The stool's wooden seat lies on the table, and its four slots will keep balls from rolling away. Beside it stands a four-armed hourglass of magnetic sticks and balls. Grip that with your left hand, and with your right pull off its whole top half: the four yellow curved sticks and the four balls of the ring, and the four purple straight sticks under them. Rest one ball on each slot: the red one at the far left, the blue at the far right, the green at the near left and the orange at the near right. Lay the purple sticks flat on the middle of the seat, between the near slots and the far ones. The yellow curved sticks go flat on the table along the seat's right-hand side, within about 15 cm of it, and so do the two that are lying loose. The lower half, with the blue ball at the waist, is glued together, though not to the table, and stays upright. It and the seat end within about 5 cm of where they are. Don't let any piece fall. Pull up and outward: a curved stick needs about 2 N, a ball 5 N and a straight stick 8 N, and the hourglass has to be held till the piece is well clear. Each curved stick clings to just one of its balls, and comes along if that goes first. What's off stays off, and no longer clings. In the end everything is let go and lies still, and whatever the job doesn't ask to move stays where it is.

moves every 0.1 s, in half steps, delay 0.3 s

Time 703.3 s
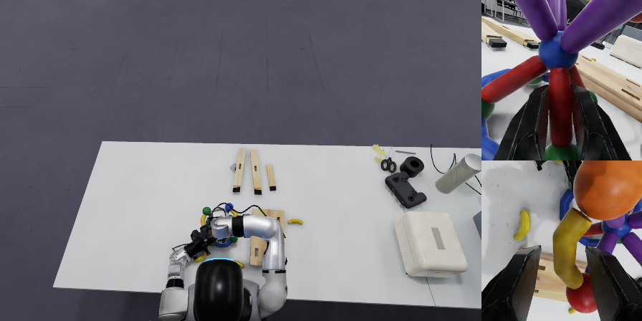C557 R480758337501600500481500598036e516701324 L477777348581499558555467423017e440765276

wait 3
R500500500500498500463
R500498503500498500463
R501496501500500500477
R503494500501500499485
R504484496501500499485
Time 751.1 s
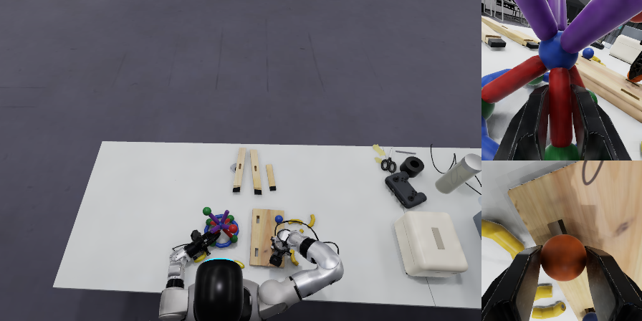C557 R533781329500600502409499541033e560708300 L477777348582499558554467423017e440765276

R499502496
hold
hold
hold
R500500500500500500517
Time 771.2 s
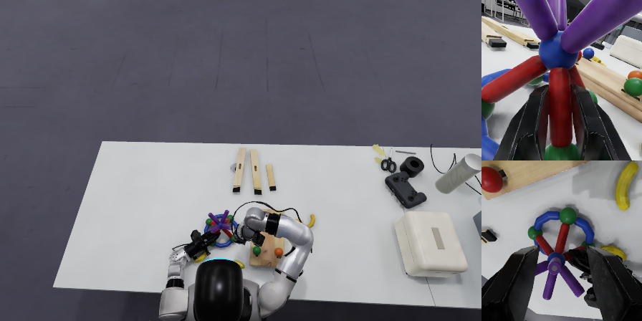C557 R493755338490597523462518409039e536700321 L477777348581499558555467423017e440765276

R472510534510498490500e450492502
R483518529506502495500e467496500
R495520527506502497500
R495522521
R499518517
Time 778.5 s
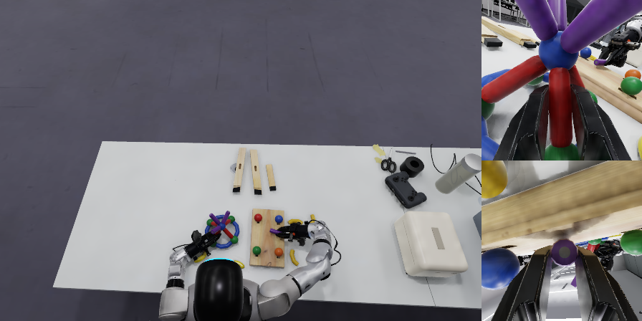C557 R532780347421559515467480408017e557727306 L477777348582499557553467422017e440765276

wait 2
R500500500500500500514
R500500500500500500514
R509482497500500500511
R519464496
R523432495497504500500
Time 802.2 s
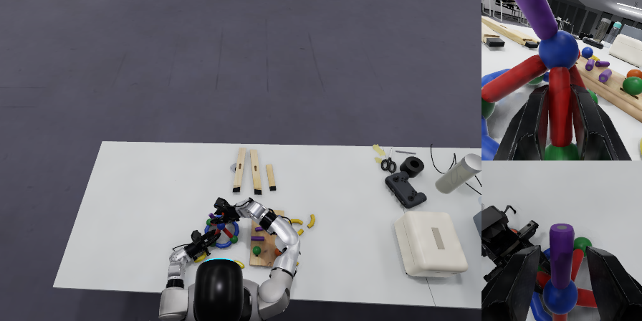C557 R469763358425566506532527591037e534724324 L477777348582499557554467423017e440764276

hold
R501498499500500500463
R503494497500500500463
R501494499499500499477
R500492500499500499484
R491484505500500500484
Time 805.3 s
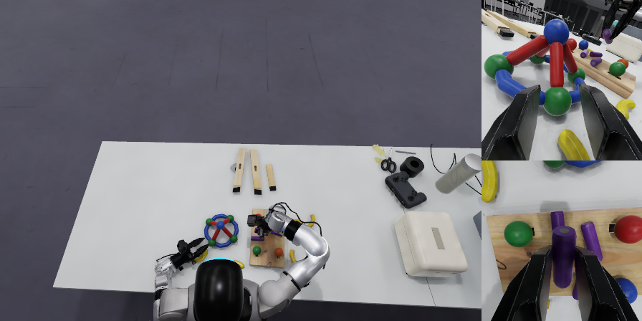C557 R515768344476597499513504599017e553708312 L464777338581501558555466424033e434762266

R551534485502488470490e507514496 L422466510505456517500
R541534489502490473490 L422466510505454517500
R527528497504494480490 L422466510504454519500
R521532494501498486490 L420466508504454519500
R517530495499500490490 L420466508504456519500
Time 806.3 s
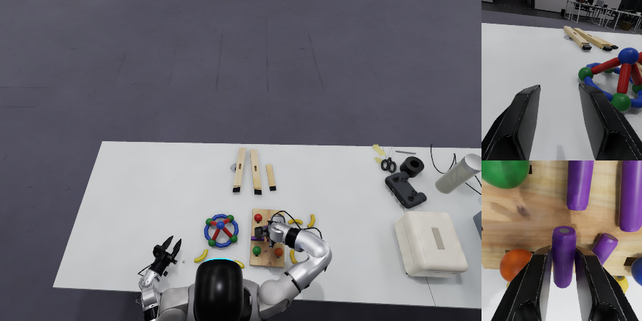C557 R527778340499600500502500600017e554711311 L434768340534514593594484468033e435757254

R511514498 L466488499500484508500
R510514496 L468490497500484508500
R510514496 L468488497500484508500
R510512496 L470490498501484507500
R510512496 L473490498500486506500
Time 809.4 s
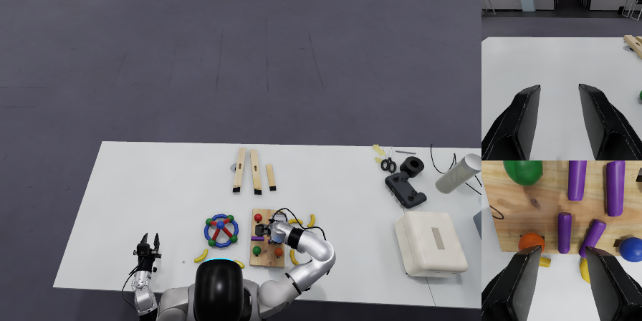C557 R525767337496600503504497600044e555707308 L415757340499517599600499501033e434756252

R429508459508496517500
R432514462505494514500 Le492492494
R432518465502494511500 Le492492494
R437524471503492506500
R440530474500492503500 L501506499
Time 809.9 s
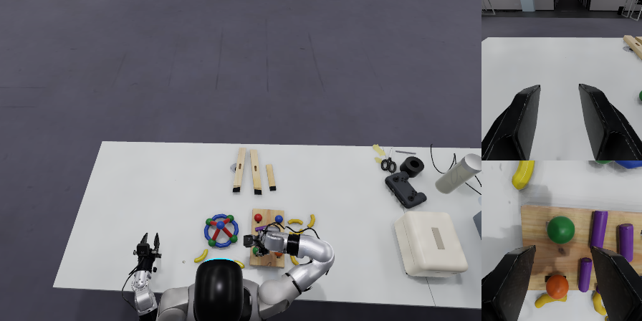C557 R510768328480598507502493600045e554711311 L415757341499517599600499501033e434756252

R453530481499492499500 L500506500
R462528486499492496500e455506531
R472526488497490491500e455490528
R475528485492488488500
R479526484489488485500
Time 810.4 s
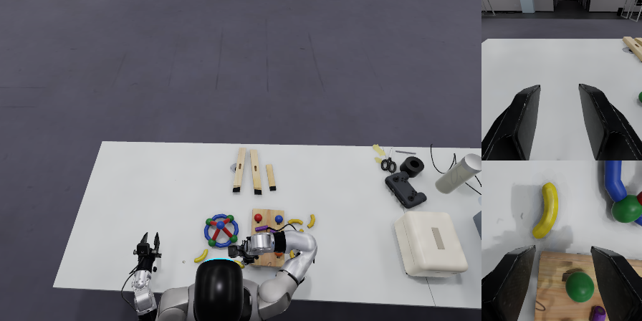C557 R497774324477597508494491599045e544720319 L415757341499517599600499501033e433756252

R485522490491486484500
R493516496492488483500e456476517
R494516497493488484500e457470515
R496518496495494488500
R496522490495498494500 Le492492494
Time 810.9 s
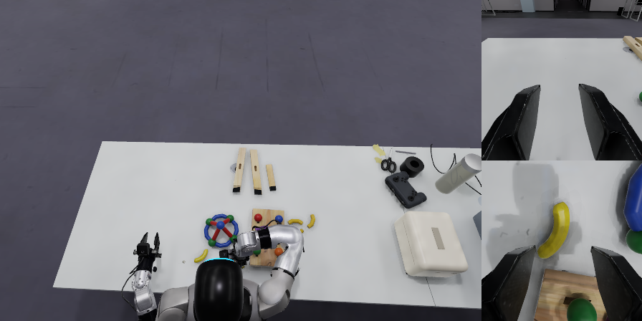C557 R492779322486599501483497598045e535719324 L415757341499517599600499501033e433755252

R497518497 Le492492494
R497516497
R499510499e493494501
R499504499e493490501
hold
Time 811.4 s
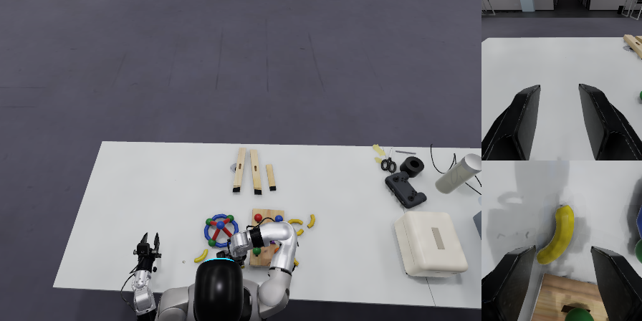C557 R491782321491600499480500598045e530717326 L415757341499517599600499501033e432755251

R500502494
R500500494
R500500494
hold
hold
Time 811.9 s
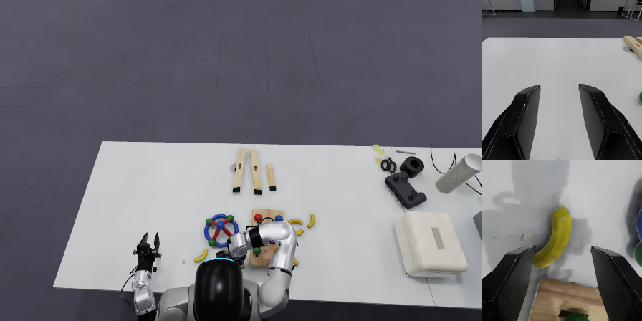C557 R491783322491600499480499598045e529716326 L415757341499517599600499501033e432755251

hold
hold
R497508500500496500500
R496516501
R497516503500494500500
R499516501
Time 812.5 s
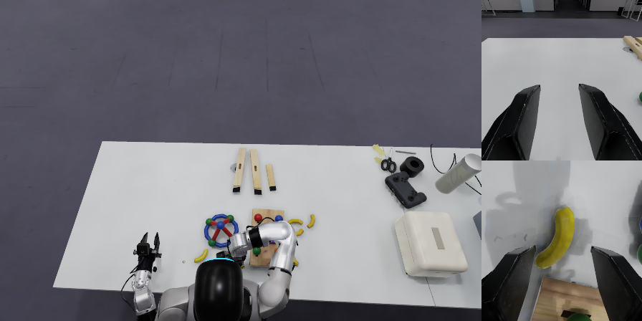C557 R491783321491600498480500598045e529716326 L415757341499517599600499501033e432755251

R499516501
R499512501
R500512500
R500516500
R499514499
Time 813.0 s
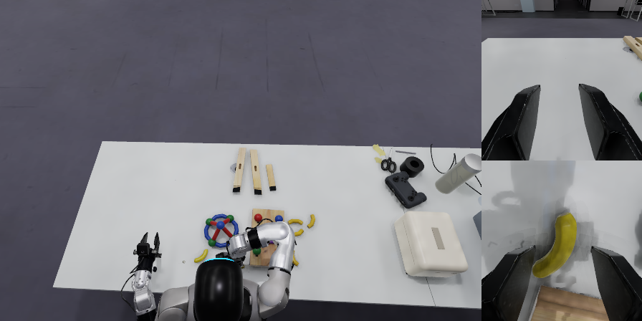C557 R490786321491600498477500597045e528718326 L415757341499517599600499501033e432754251

R499508501
hold
hold
hold
hold
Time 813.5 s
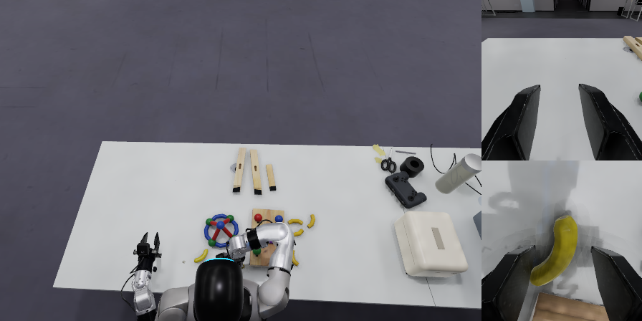C557 R490788321491600498478500597045e528719326 L415757341499517599600499501033e432754251

R500502500500500500460
R500504500500500500460
R500502500500500500468
R500502500500500500481
R500502500500500500481
R500502500500500500481
hold
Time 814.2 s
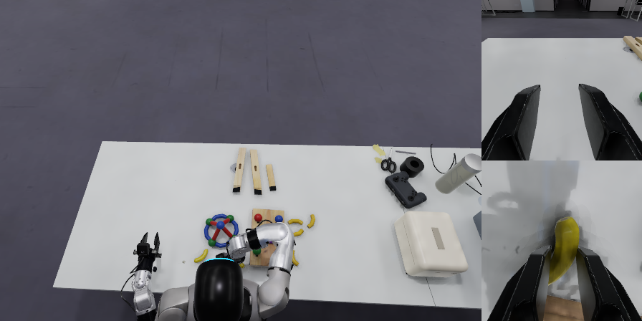C557 R490788321491600498478500597019e528718326 L415757341499517599600499501033e432754251

hold
R500494500
R500486500
R503460500
R503438500
R525422504
R548418505
R565430511500498500490
R562444511
R562460514503494500490
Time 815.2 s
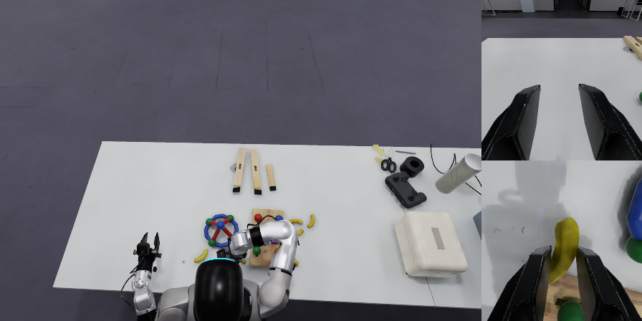C557 R495776323492600499480500598019e533711324 L415757341499517599600499501033e432754251

R567468517503494500490
R570480519503494497490
R573486522503494497490
R574496524502496496490
R577500527503496494490
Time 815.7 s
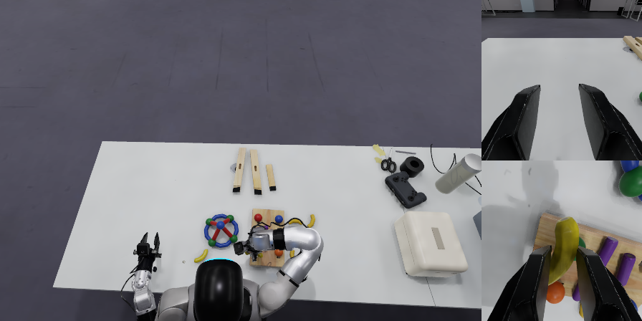C557 R510766327491600500478498598019e548701313 L415757341499517599600499501033e432754251

R575506528503496494490
R577510530503496494490
R575516528503498494490
R577518530503498494490
R577520527503500494490
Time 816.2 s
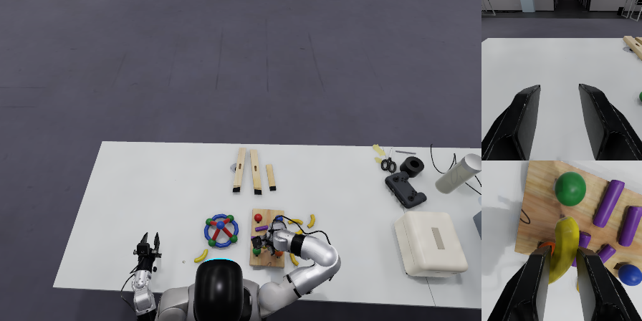C557 R526767332494600502477497597019e557700302 L415757341499517599600499501033e432754251

R578520528504500493490
R578522525504500493490
R578522525504500493490
R577524524506502495490
R577524524506502495490
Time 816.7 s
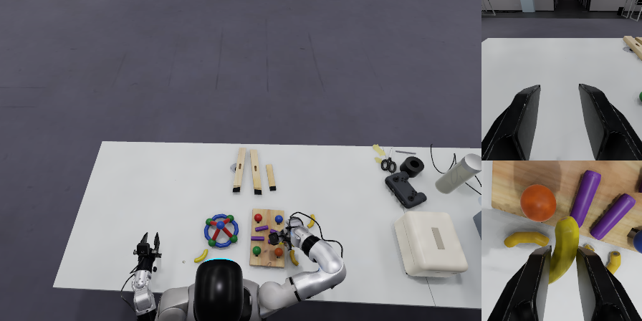C557 R542771337498600503476497597019e560703298 L415757341499517599600499501033e432754251

R569526521504502493490
R562526519504500493490
R539516513504502496490
R531514510504502496490
R525518509
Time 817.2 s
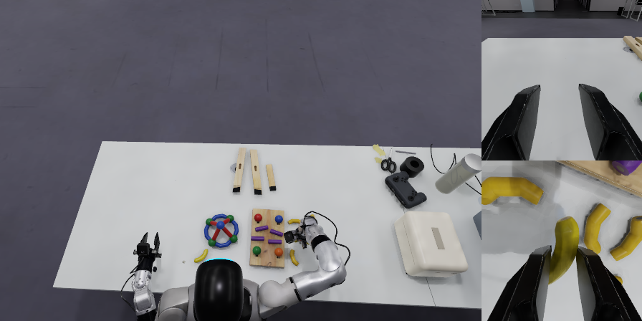C557 R557778341502600505476496597019e561706298 L415757341499517599600499501033e432754251

R521516508
R517514506
R513516505e503516500
R510514502
R505506512
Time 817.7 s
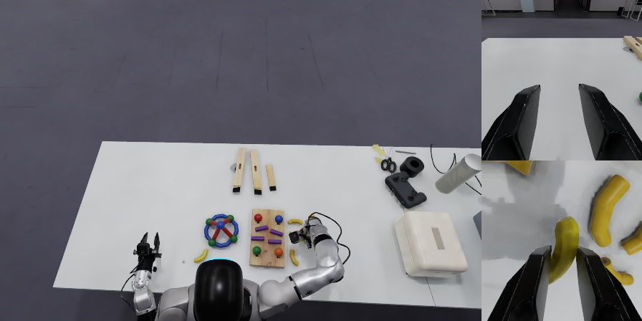C557 R561782342504600507476494597019e560708300 L415757341499517599600499501033e432754251

R504502516507502499490
R504504507
R505506506
R504508504
R504506504
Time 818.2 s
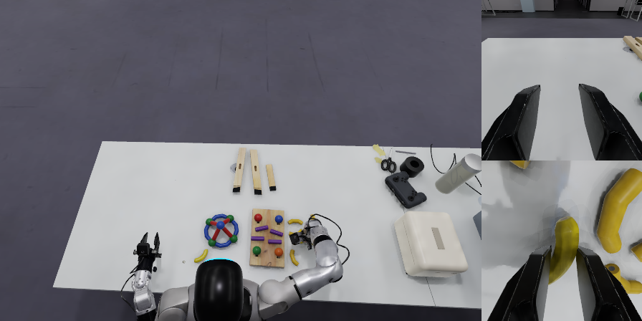C557 R562785342504600506476495597019e560711301 L415757341499517599600499501033e432754251

R507508504
R507510504
R508508503
R507502502
R507500502
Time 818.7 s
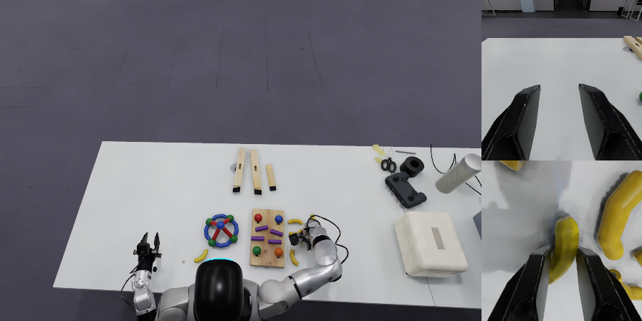C557 R561788342503600507475494597019e560712302 L415757341499517599600499501033e432754251

R506500500
R506500500
R506500500
R506500500
R506500500
R504500499
hold
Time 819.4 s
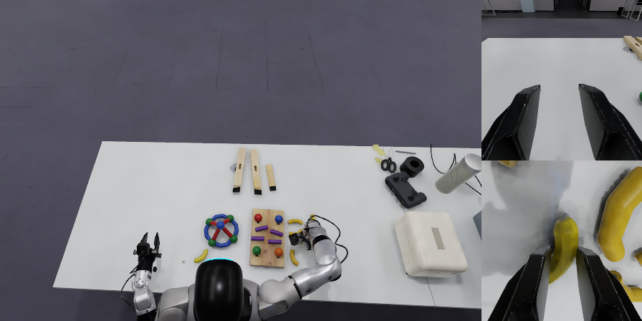C557 R562788343504600508476493597019e560712302 L415757341499517599600499501033e432754251

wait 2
R500500500499500501514
R500498500499500501512
R500478500500500500509
R496458498
R483428497
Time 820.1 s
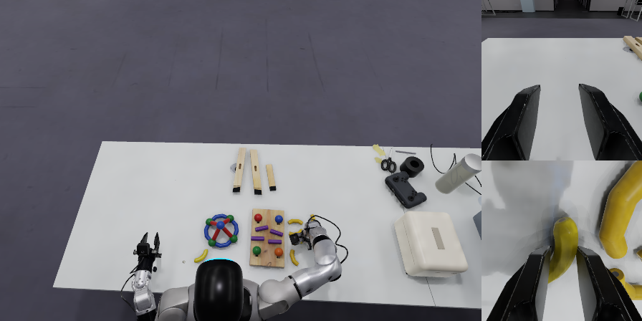C557 R563788343505600507477494597029e560711301 L415757341499517599600499501033e432754251

R468412495499498501500
R442426494498496504516
R428452490498494504516
R418474491497494506510
R417480493498494507500
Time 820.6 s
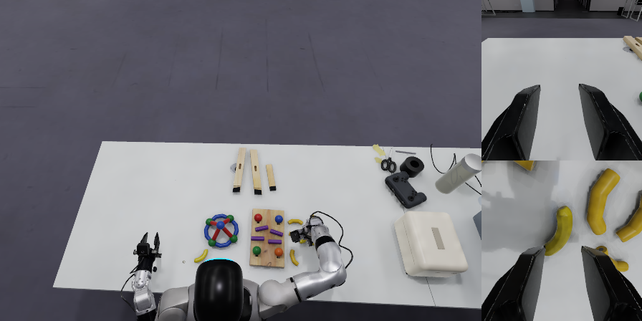C557 R560774342505600507477494597036e561706297 L415757341499517599600499501033e432754251

R415486494497492508500
R415486494497492508500
R415488494497492508500
R415488494497492508500
R414490493497492508500
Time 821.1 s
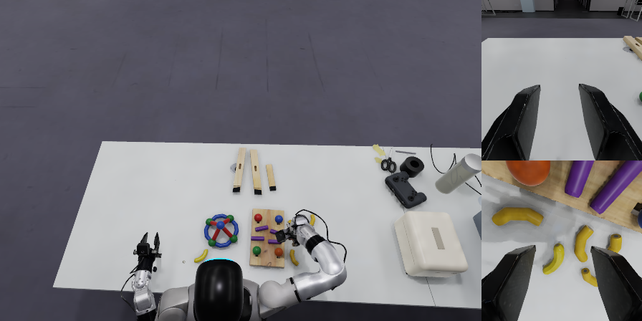C557 R542770339500600504473496596045e560704298 L415757341499517599600499501033e432754251

R414490493498492510500e483510535
R415490494498492510500e482512536
R415488497501492510500
R414486496500492508500
R415490494500492508500
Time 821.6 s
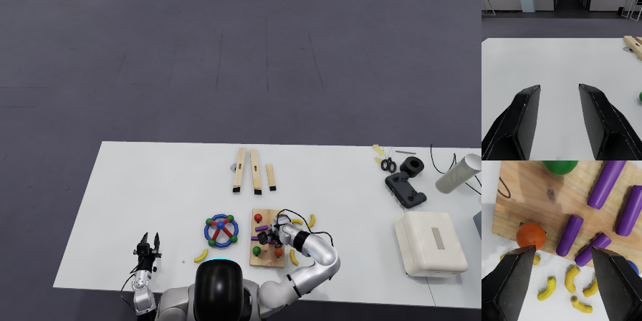C557 R525770336494600499468499595045e556704306 L415757341499517599600499501033e432754251

R417492493498492510500
R417494493498494510500
R417494493498494510500
R415496494498494510500
R418500497501494510500
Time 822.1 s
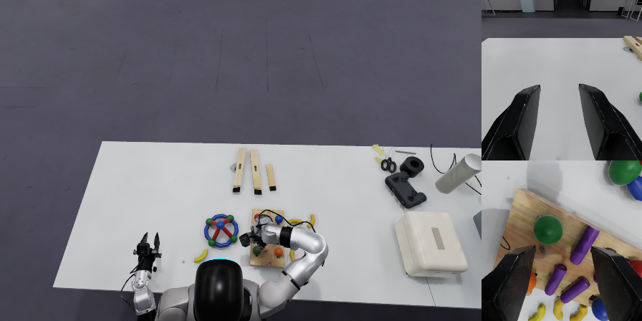C557 R507769334489599495462500593045e548707315 L415757341499517599600499501033e432754251

R418502494500492511500
R420506493500494511500
R420508493498494510500
R418510494498494510500
R418512494498492510500
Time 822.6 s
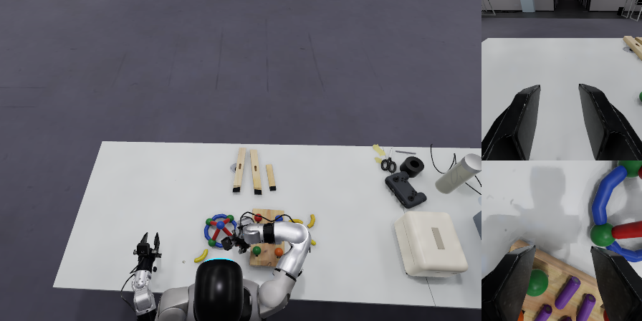C557 R490771331483598491457501590045e537711323 L415757341499517599600499501033e432754251

R420514493497492511500
R420514493497492511500
R427512495498492513500
R434510499500492511500
R445508499500492511500
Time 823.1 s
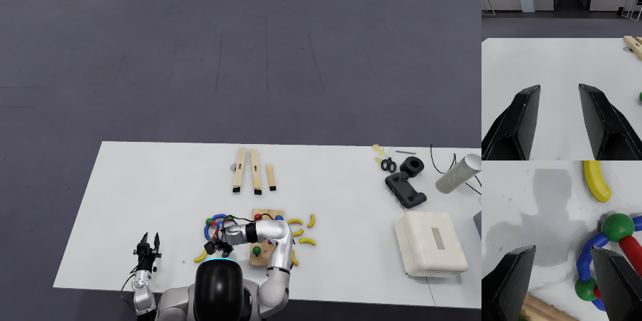C557 R474776327480597485452503587045e524716326 L415757341499517599600499501033e432754251

R452508498500492511500e473524498
R465508497498492510500e483522497
R465504497498492510500
R467498500500492508500
R472500499500494508500
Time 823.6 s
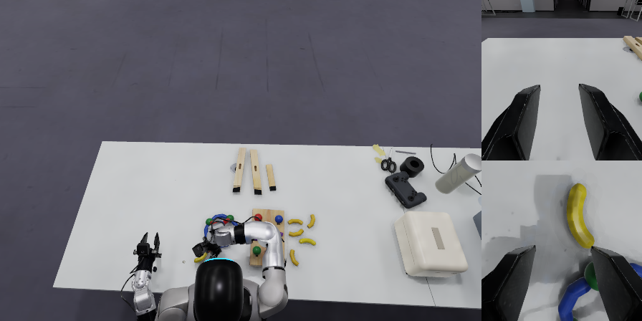C557 R464780326475595482448502585045e517721326 L415757341499517599600499501033e432754251

R482498498500496506500
R483502497501496504500
R483502497
R483508494
R485508495
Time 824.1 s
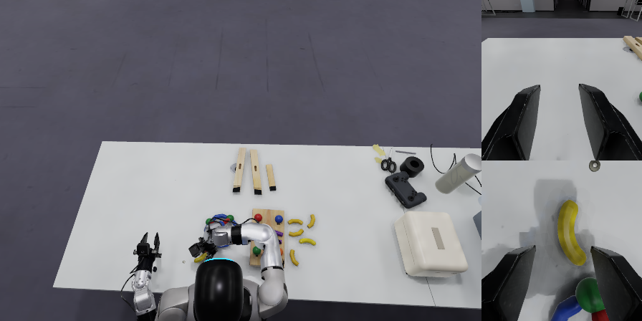C557 R460781326472594480446502584045e514724326 L415757341499517599600499501033e432754251

R489504497
R492498500
R492496500
R492496500
R493496498
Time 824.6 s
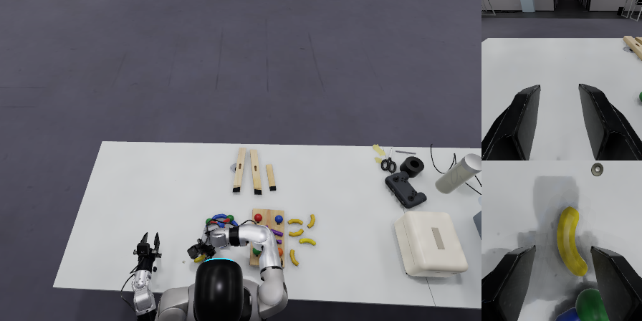C557 R458783325472594480446502584045e513725325 L415757341499517599600499501033e432754251

R492494497
R493494498
R494496500
R494496500
R497496500
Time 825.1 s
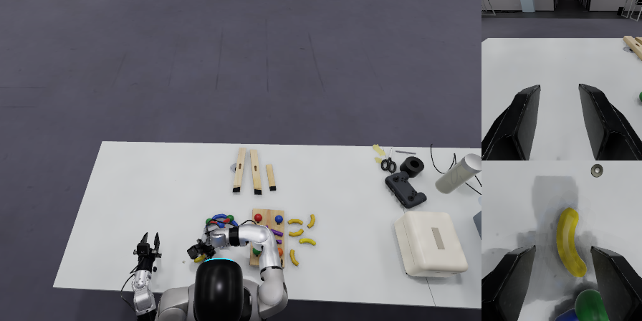C557 R458783325472594481445501584045e513725325 L415757341499517599600499501033e432754251

hold
hold
hold
hold
R500510500500498500500
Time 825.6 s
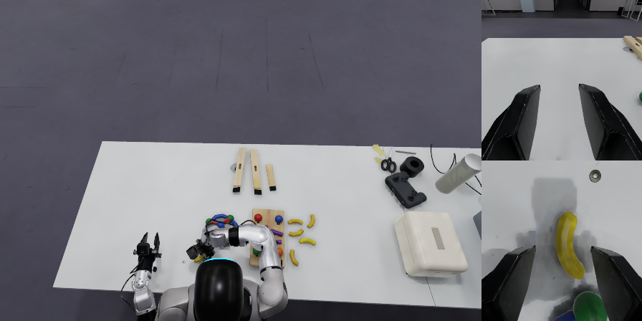C557 R457783325471594481445500583045e512725325 L415757341499517599600499501033e432754251

R499518499500496500500
R499518499
R500520497
R500518497
R499518496
R500518497
R499520496
R499516496
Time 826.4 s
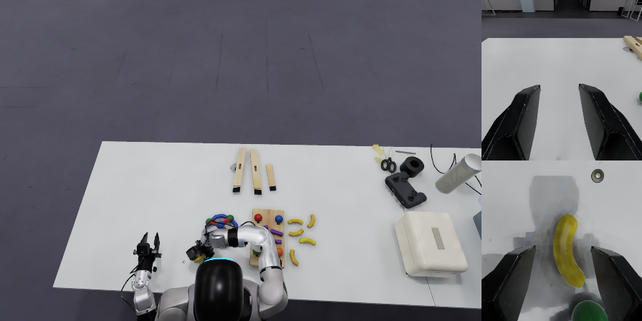C557 R457785325471594480443500582045e512727325 L415757341499517599600499501033e432754251

R500512497
R501508499
R503506497
R503506497
R503506497
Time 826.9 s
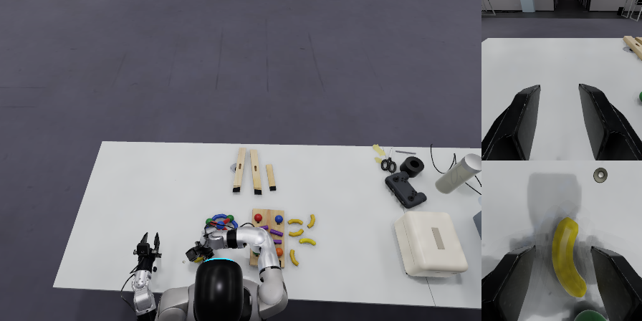C557 R456787324471594480443500582045e511728324 L415757341499517599600499501033e432754251

R501504499
hold
hold
hold
R501502499499498499460
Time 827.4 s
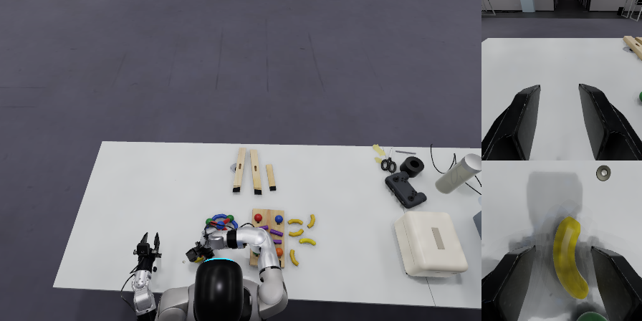C557 R456788324471594480443500582045e511728324 L415757341499517599600499501033e432754251

R501502499499498499460
R501502499500498500468
R500500500500500500483
R501492499500500500483
R501484499500500500483
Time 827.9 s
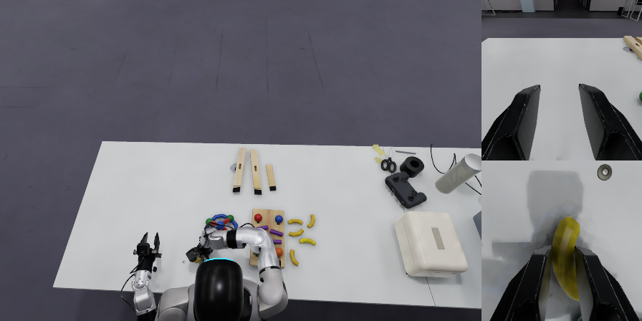C557 R456788324472594480443500582017e511728324 L415757341499517599600499501033e432754251

R503460500
R503440500
R527434500499502501490
R548440496497504500490
R567452495497506500490
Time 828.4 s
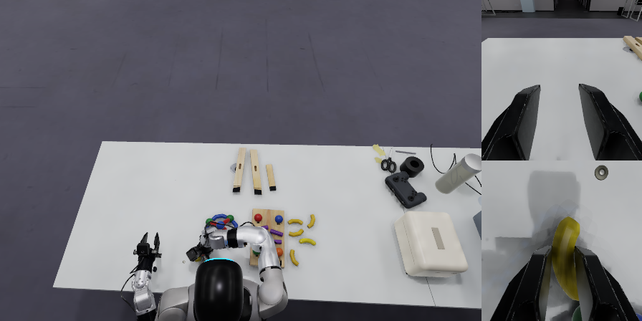C557 R457783325472594482442499582017e514725325 L415757341499517599600499501033e432754251

R568462491
R571470494497504503490
R570474493497506503490
R570476493497506503490
R570476493499506501490
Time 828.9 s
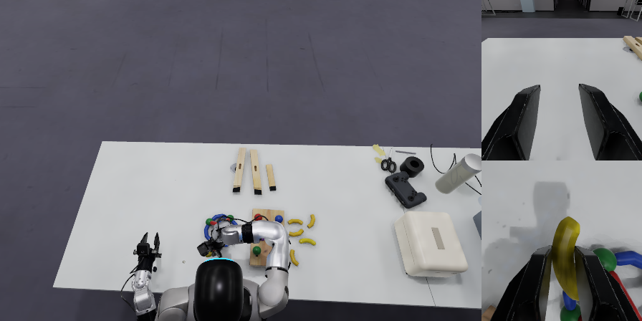C557 R472774326472594483447500585017e527718326 L415757341499517599600499501033e432754251

R571476494499506501490
R570476493497504503490
R570476493497504503490
R570476493497504503490
R571478494499504501490
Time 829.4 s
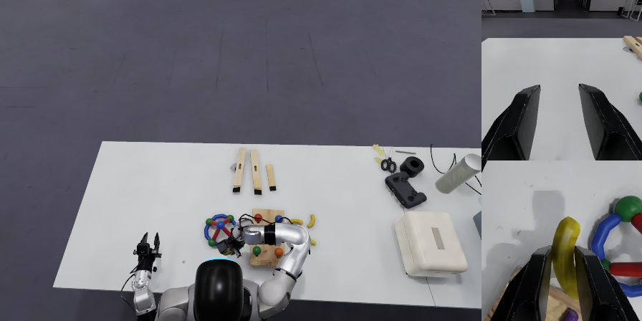C557 R489769326471594484453501588017e543714319 L415757341499517599600499501033e432754251

R571478497500504500490
R572482498500504500490
R572484498499506501490
R575488498499506501490
R576492500499506501490
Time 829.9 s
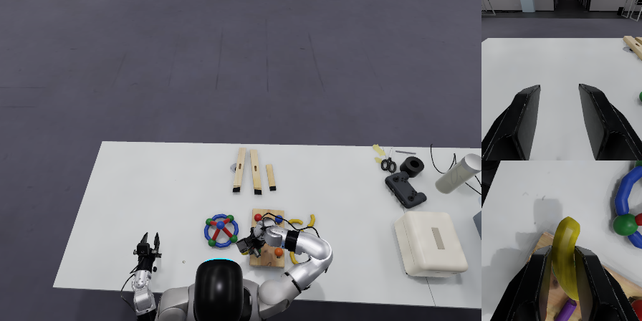C557 R506765325470594484458502591017e556709307 L415757341499517599600499501033e432754251

R578498501500506500490
R579504503497506500490
R579510503497506500490
R579514506497506500490
R581520504499508499490
